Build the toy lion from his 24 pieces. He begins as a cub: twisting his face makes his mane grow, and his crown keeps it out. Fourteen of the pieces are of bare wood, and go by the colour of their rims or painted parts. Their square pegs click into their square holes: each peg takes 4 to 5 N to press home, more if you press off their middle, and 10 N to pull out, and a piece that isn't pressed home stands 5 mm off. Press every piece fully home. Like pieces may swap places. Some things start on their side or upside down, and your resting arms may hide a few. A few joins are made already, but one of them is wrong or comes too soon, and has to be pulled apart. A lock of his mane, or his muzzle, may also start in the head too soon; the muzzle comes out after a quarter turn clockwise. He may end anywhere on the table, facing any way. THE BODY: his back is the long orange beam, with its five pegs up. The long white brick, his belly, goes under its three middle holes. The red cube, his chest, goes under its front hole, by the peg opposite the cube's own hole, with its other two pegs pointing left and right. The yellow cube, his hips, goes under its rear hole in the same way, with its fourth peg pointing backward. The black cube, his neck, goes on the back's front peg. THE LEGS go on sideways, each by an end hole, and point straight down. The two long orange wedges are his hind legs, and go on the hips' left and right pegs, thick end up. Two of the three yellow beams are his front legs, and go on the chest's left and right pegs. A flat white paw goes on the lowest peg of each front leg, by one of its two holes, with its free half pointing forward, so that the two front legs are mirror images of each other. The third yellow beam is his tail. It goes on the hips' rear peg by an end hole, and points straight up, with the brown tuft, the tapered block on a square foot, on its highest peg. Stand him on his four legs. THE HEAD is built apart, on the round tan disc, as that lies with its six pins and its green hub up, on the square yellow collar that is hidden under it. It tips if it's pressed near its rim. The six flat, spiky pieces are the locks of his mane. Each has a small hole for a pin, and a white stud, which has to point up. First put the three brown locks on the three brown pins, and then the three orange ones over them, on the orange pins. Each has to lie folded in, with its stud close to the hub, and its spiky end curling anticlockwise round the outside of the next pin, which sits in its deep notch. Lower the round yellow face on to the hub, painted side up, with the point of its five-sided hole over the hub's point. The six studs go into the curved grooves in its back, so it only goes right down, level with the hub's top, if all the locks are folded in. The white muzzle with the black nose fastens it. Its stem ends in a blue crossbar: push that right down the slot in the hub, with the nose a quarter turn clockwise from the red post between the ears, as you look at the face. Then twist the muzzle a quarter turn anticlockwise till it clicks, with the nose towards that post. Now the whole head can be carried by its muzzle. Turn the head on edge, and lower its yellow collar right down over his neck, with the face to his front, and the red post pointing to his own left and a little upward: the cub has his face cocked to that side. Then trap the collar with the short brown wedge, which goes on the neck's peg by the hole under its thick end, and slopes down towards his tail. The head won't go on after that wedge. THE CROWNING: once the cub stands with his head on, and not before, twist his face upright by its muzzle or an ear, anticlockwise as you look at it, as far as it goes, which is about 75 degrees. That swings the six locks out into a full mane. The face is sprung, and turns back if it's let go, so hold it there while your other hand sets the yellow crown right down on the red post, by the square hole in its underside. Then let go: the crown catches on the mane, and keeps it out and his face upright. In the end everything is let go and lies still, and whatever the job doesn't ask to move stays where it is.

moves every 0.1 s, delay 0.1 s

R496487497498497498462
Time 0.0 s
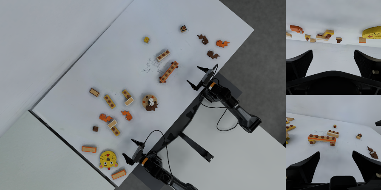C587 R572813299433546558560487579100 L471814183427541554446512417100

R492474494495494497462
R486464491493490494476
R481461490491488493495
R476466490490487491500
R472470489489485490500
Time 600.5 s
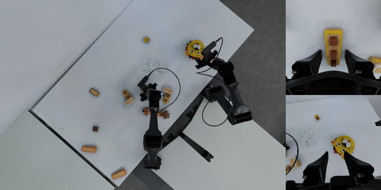C587 R577796323465583543578500562047 L500836272480595522436505424055

hold
L500482499
L501466498500500499500
L489459495500498499500
L478459492500496498500
L466472489499494497500
L457484487498493497500
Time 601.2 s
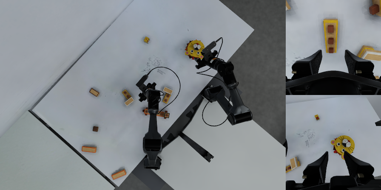C587 R577796323465583543578500562047 L496825271480595522437504422055

L456491486498493497500
L457494485498493497500
L459494484499493497500
L459494483499493497500
L472495487500495498500
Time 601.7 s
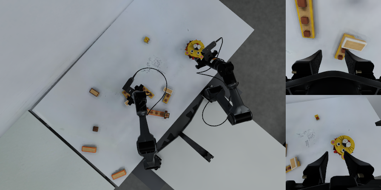C587 R577796323465583543578500562047 L479822265480597517446503416055

L472496485499495498500
L470495483499495497500
L464496479499494497500
L472496483500495497500
L473495482500495498500
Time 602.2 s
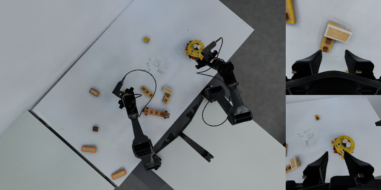C587 R577796323465583543578500562047 L465822259481597515452504412055

L472496479500495497500
L467496475500494497500
L475496480500495497500
L476496479500495497500
L475496476500494497500
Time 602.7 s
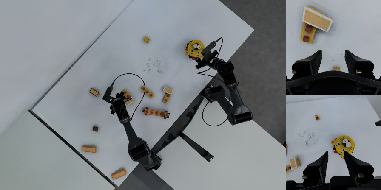C587 R577796323465583543578500562047 L454821251481597513459504409055

L469495472500493497500
L477496478500495497500
L478496477500495497500
L477495475501495497500
L472493471501494497500
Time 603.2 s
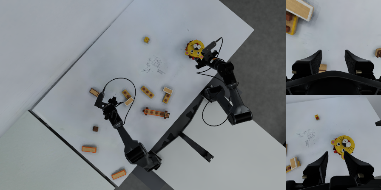C587 R577796323465583543578500562047 L443820242483598510466504406055

L479494477501495498500
L481494475501495498500
L479493473502495498500
L476493468502494498500
L482495474501495498500
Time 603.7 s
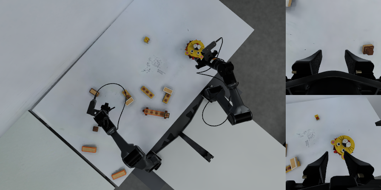C587 R577796323465583543578500562047 L434819232484598510473505404055

L484495473501495498500
L484495470502495497500
L480494465502494497500
L485495473502495498500
L488498474501495497500
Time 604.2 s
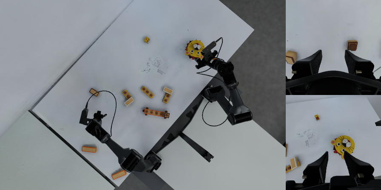C587 R577796323465583543578500562047 L425818220485598509481506402055

L489499476501496497500
L490500475501496497500
L490500476501496497500
L494500485502497498500
L497505491501498497500
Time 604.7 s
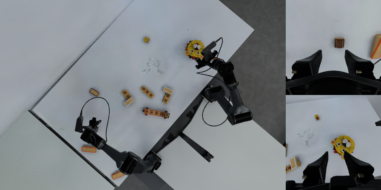C587 R577796323465583543578500562047 L420818210487599508486507401055

L498508493500499496500
L499510494500499496500
L499510495500499496500
L498509495500498496500
L498509495500499496500
